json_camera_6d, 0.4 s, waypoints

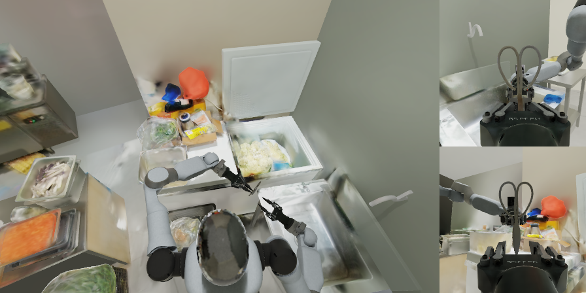R 241 317 1073, -77 -59 22, 62 -63 47, 45. L 180 254 1066, 81 56 -20, -58 67 -46, 11. Camera 1183, -1 -62 -78
{"right": {"position": [0.241, 0.317, 1.073], "rotation": [0.138, -0.497, -0.857, 0.618, -0.633, 0.466], "gripper": 0.045}, "left": {"position": [0.180, 0.254, 1.066], "rotation": [0.119, -0.488, -0.865, -0.579, 0.673, -0.459], "gripper": 0.011}}

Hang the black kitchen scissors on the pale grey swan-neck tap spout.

{"right": {"position": [0.188, 0.279, 1.085], "rotation": [0.137, -0.517, -0.845, 0.619, -0.621, 0.480], "gripper": 0.044}, "left": {"position": [0.182, 0.253, 1.065], "rotation": [0.114, -0.490, -0.864, -0.579, 0.674, -0.459], "gripper": 0.000}}
